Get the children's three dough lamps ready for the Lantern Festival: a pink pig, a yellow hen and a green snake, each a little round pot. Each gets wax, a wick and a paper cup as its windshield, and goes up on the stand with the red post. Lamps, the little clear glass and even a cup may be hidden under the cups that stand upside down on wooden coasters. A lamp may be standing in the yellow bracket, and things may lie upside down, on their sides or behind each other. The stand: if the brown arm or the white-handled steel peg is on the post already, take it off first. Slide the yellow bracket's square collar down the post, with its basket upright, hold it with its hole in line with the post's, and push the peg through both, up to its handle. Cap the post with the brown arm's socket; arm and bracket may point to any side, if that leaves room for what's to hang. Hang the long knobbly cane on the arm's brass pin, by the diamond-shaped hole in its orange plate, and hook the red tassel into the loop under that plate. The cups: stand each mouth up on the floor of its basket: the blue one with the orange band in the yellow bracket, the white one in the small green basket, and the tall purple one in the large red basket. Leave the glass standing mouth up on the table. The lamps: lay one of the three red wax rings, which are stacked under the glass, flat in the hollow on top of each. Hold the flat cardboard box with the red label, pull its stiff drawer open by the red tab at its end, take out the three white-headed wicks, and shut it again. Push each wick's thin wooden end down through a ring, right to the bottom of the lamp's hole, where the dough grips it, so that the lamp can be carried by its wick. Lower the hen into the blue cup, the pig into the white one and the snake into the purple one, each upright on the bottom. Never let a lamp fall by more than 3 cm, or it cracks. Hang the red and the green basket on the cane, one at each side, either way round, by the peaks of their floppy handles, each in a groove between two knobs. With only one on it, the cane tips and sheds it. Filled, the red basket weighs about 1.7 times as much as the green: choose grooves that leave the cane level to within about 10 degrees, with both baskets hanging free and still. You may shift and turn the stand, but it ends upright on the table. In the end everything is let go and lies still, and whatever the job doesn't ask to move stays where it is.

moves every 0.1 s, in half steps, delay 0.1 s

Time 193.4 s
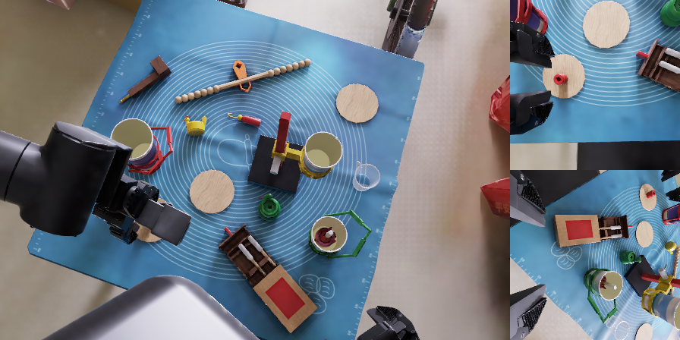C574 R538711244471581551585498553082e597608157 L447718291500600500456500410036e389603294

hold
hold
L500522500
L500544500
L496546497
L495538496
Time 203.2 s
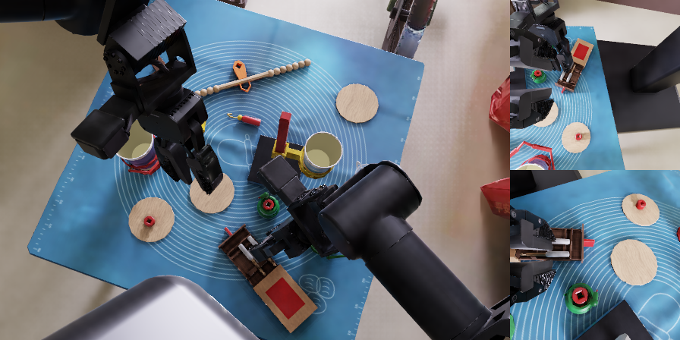C574 R503729278456590495568537563016e568635225 L478674294514587453417537543026e404583308

R495512496
R497504495
R498502496
R498502496
R498502496500502500484
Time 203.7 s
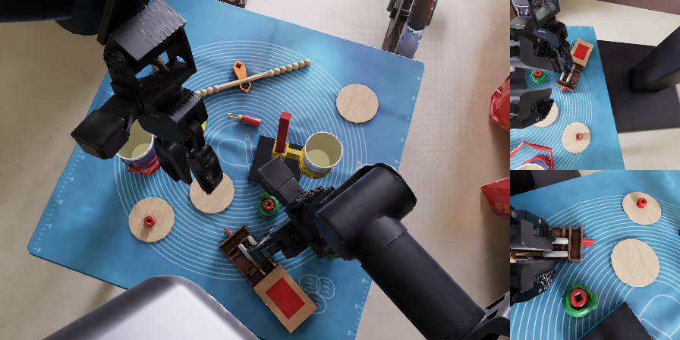C574 R502730278456590495568537563016e567636226 L478674294514587453417537543026e404583308

R498502496500502500484
R498500496498500501490e504496503
R500500496498500501492e505494504
R504502500500500500492
R504502500500500500492
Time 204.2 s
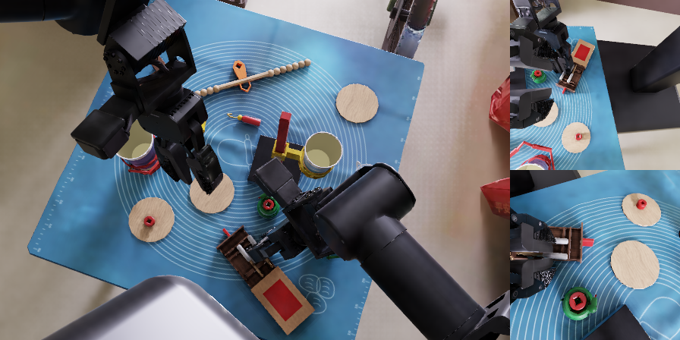C574 R501730277456589494568538563009e567635226 L478674294514587453417537543026e404583308

R506502499
R506502499
R504502500
R504502500
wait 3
R497486504
R492470511
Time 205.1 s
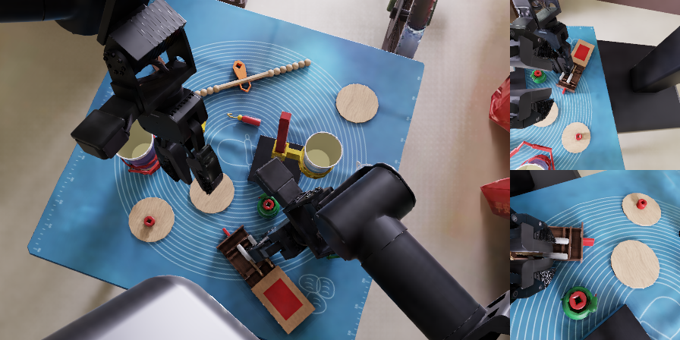C574 R501730277456590494568538563009e568635226 L478674294514587453417537543026e405583308

R488442515503500501492 L528504485
R487424514505500504492 L554508470
R489426510518504518492 L571508455
R497438508529510526492 L575510453
R496444493535512534492 L560508463
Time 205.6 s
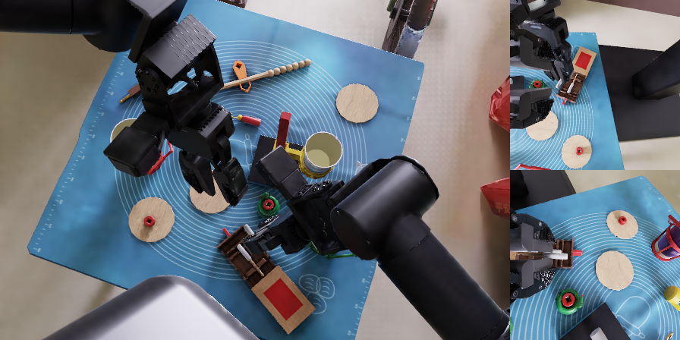C574 R501715280448585506567536564009e575634218 L491676288515588454417536542026e411585310

R486440491541512540492e571494371 L542506472e528522506
R494442488541512540492 L522504486e512520501
R491442487541512540492 L509500491
R490442485541512540492
R494446488541514540492
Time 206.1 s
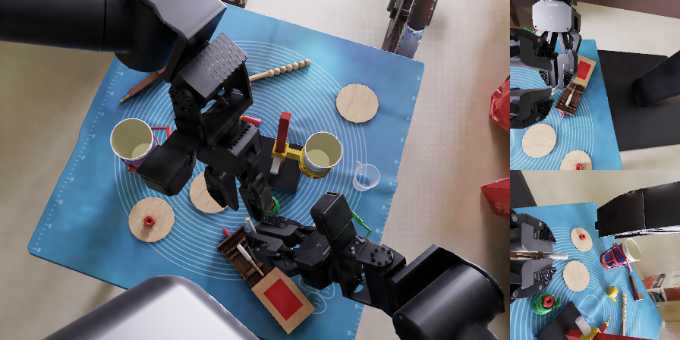C574 R499700281427556538562533571009e588633191 L497677284514587454417536543026e416587311

R496452488535514538492
R501462488531512534492
R504472494523510524492
R503482496515508517492e470520473
R499490498509504509492e478514484
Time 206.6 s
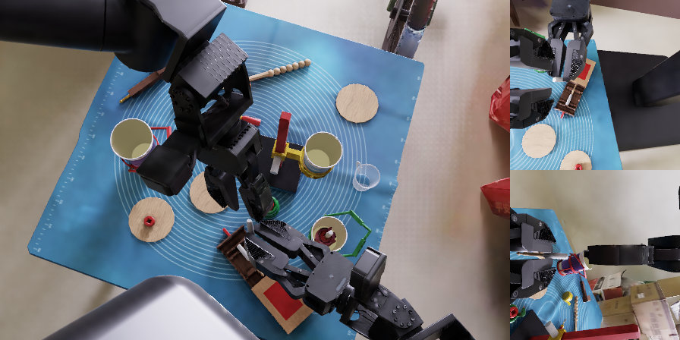C574 R498688279420519557560529575009e584634175 L497677284515587453417537543026e416587311

hold
hold
hold
hold
L505512493
L510522484498502501500
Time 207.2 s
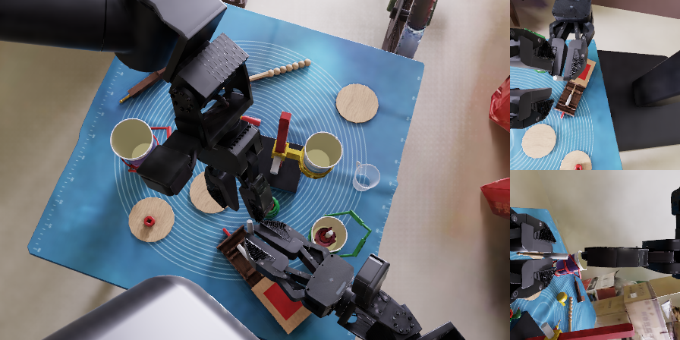C574 R498688279420515559560529574009e582636174 L497677284514587453417536543026e416588311

L508524485
L505520488
L503518492
L502518490
L501512493
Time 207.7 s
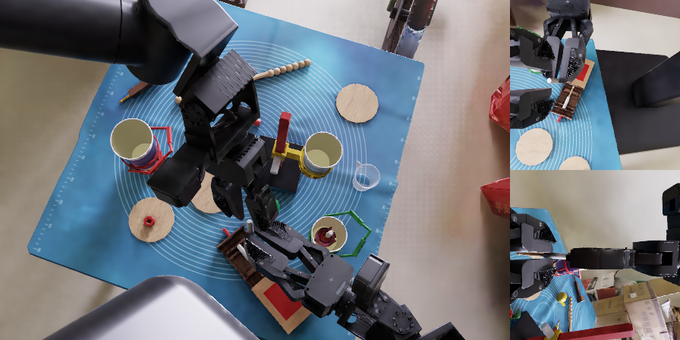C574 R498688279420515559560529574009e582636174 L499682281514587453418537543026e419590311

L498504496
hold
hold
L500502500501500502474
L500504500501500502474
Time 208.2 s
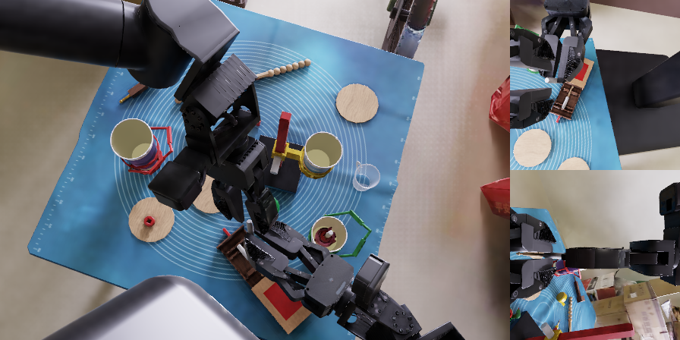C574 R498688279420515559560529574009e582636174 L498683281513587453417536543022e419591311

L500502500500500500483
L500500500499500498492
L502500499500500500492
L502500499498498501492
hold
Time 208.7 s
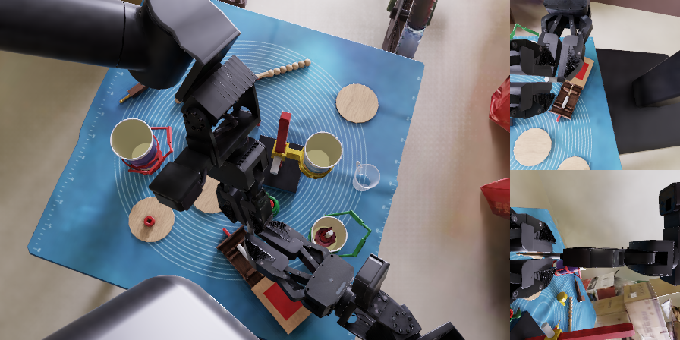C574 R498688279421515559560529574009e582636174 L498683281513587453417536543009e419591311

hold
hold
hold
R500500500500500500514
R500500500500500500514
R500500500500500500511
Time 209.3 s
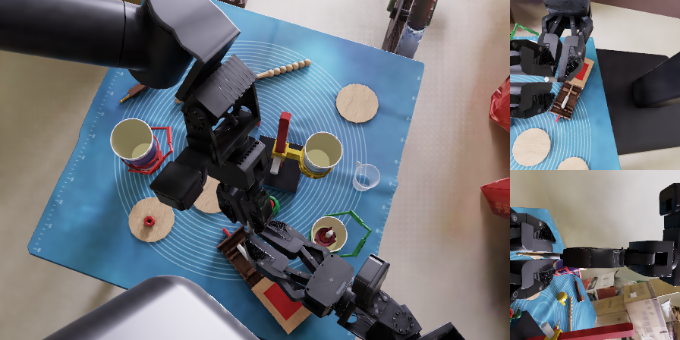C574 R498688279421515559560529574013e582636174 L499683281513587452417536542009e419591311

R500500500500500500505
hold
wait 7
R526496480 L503494505504500500492
R554490461 L505490511508500503492
R571506446494504488500 L514510522520502503492
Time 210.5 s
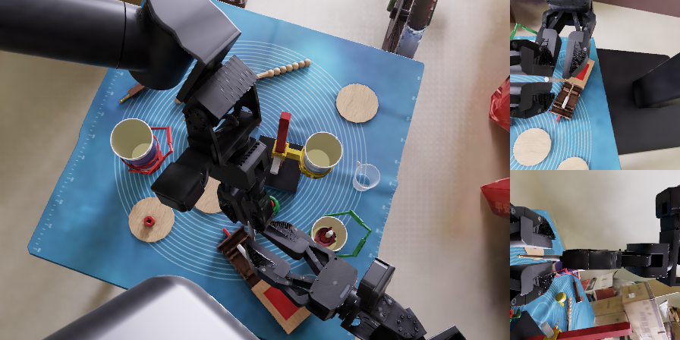C574 R501686276420515559560529575021e584633172 L499683281513588454417535543009e420591311

R567518441488508477500 L522534534529504503492
R564532431482514464500 L528554542539506507492
R563544425476518454500 L531568552545506509492
R558544421474516453500 L526562538539508507492
R555540423475516455500 L521552532533506508492e538534496
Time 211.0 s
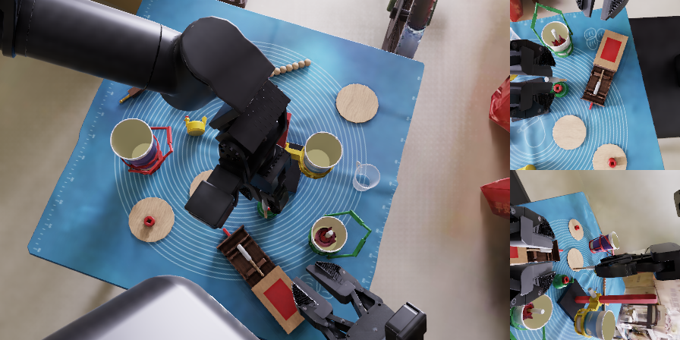C574 R521695261438547563577518562021e596614161 L505695293507599484417514554009e428592312

R546536432477514460500 L515538521523504506492e527530495
R537530441481510467500 L514528513517502503492
R527522457485508476500 L506514508509500500492
R519516468489506483500 L500504500
R509508482494502492500
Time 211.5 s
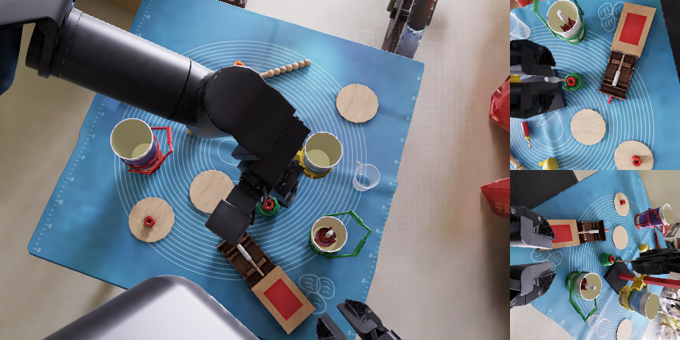C574 R533704247465573559587501550021e600603159 L508702298503600501418502557009e434597311

R502504490
R500502496
R500500496
hold
R501502497
R503502496
R503502496
R503502496
R503502496
R503502496
hold
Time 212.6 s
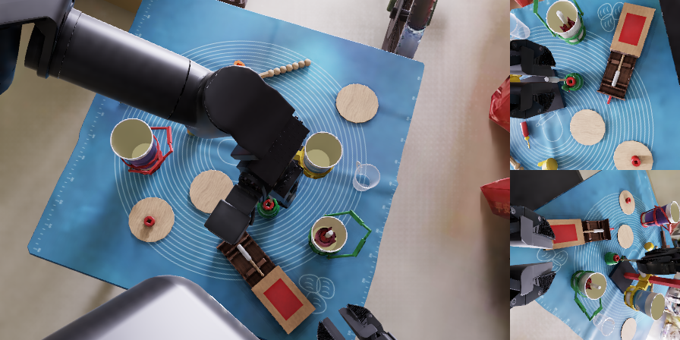C574 R533704246467574558587500550021e600603159 L508702298504600501418502557009e434597311

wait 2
L499504498501500502492
L496508497
L495510496502500504492
L495510494
L497510495
L499512498
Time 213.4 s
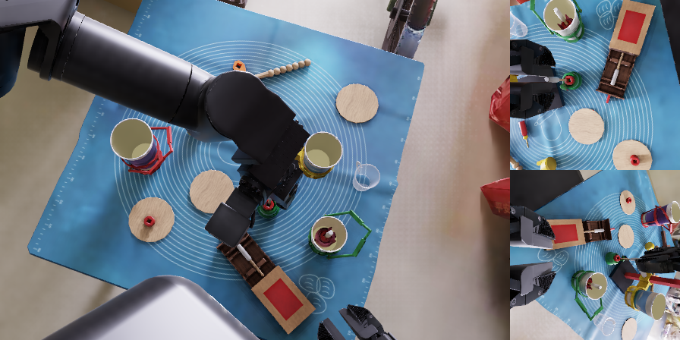C574 R533704245467574558587500550021e600603159 L507704297502600502418501557009e434598311

L501510497
L499510498
L500512500
L500512500
L501512497
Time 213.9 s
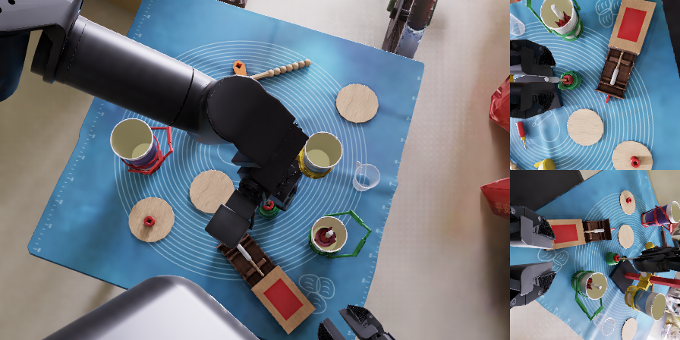C574 R533704245467574558587500550021e600603159 L507706297502600502418501557009e435599311

L501514497
L500514500
L500510500
L500510500
L499512498
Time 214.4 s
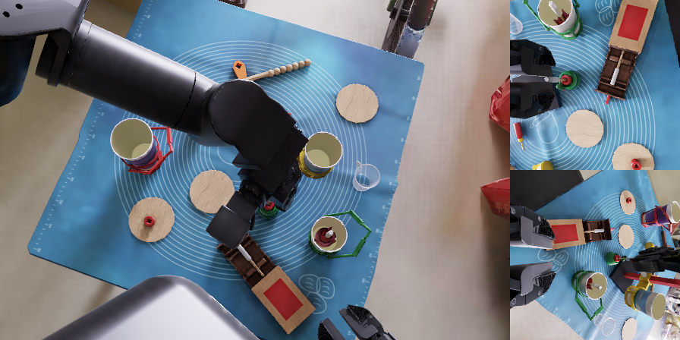C574 R533704245467574558587500550021e600603159 L508708298502600502418501557009e436600311

L499514498
L501512497
L501512497
L499512498
L499512498
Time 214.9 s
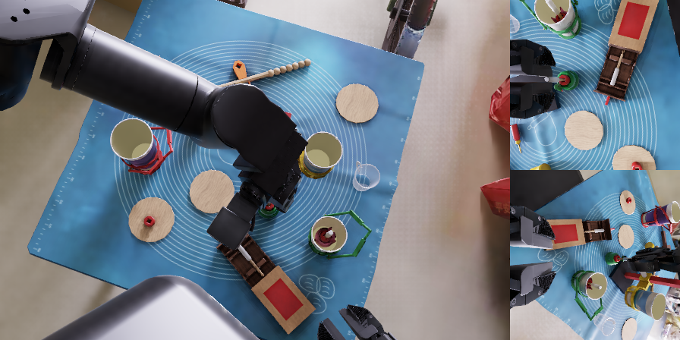C574 R533704245467574558587500550021e600603159 L508711297502600502418501557009e436601310

L500512500
L500514500
L499514498
L499514498
L500500500
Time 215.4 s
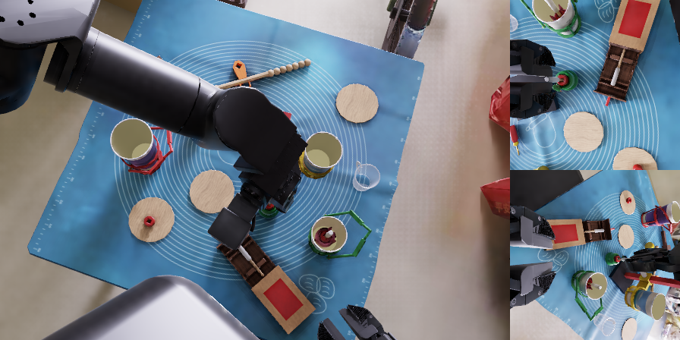C574 R533704245467574558587500550021e600603159 L508712298502600502418501557009e437602310

L500500500
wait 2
L500506500
L500510500
L500510500
L500500500
hold
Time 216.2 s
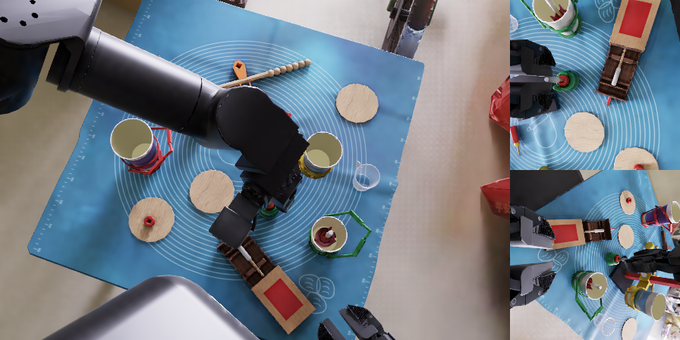C574 R533704245467574558587500550021e600603159 L508712298502600502418500557009e437601310

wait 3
L500478500
L500454500
L491442509
L479444515
L449444524502496499492
L430440529502494499492
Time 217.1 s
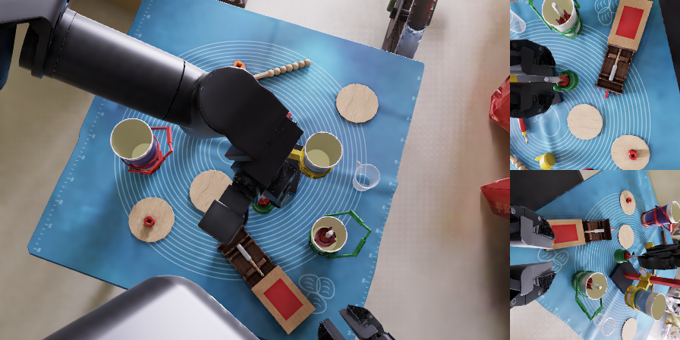C574 R533704245467574558587500550021e600603159 L504702299502600502417500556009e430596311

L416436534500492500492
L413432536500492500492e391472480
L412430538502494499492e391476471
L414432535501492497492
L414432535502492499492
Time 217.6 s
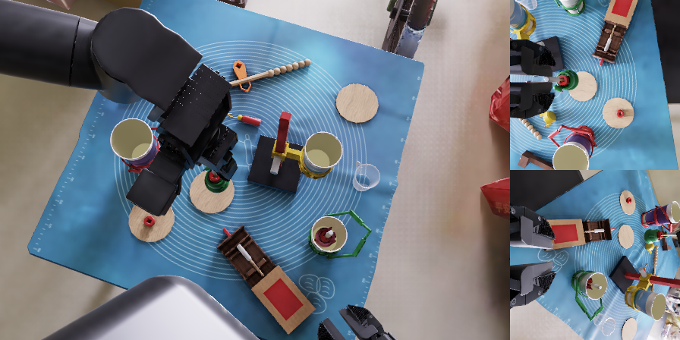C574 R533704245467574558587500550021e600603159 L481686306501600501414500551009e405588307

L414432538502492499492
L423440535502494499492
L431448533502494499492
L441466530502492499492
L445482533502492499492
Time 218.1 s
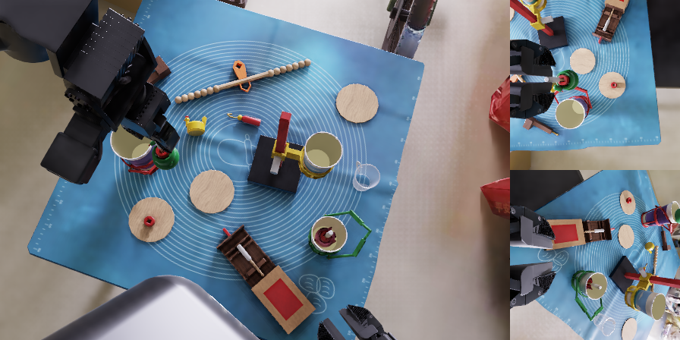C574 R533704245467574558587500550021e600603159 L461672314501600501411501546009e386582297

L446504535502490499492
L449520540502488499492e477514476
L451532536501488502492
L456540529500488500492
L466532522500490500492
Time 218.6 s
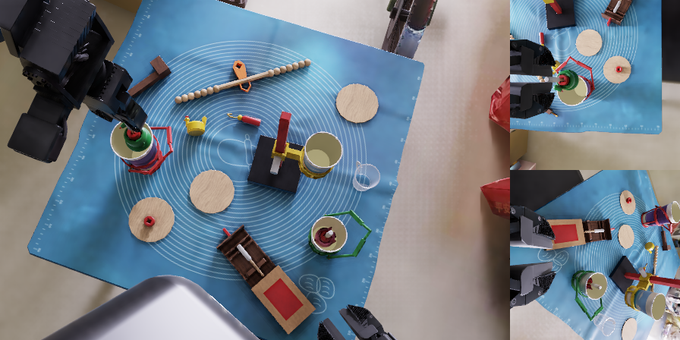C574 R533704245467574558587500550021e600603159 L448675322502600503407501538009e379583291

L471524517499492503492
L487512509
L495504503
hold
hold
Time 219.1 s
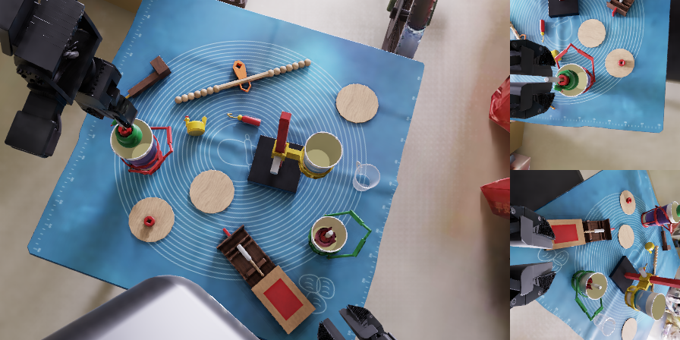C574 R533704245467574558587500550021e600603159 L443679325501600502406500533009e379584290

L501522502
L501544502
L497564499
L497572499
L496570497
L496566497
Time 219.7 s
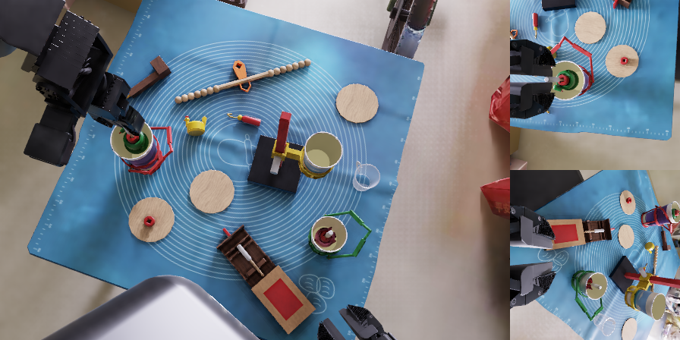C574 R533704245467574558587500550021e600603159 L444692326502600503406501534009e382587292

L496556497
L498546496
L499538498
L499532498
L498518501e502516499
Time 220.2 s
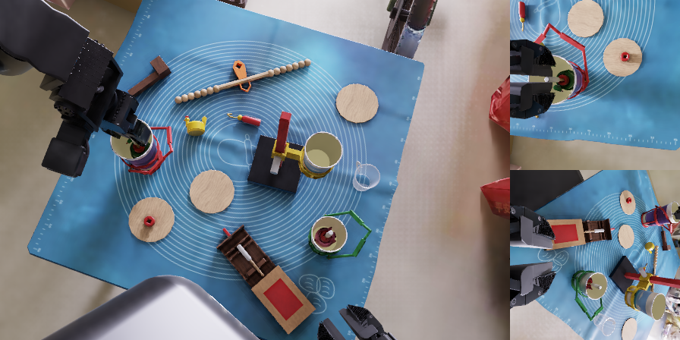C574 R533704245467574558587500550021e600603159 L444705325501600502406500534009e385591295

L500506500e498512496
hold
hold
hold
hold
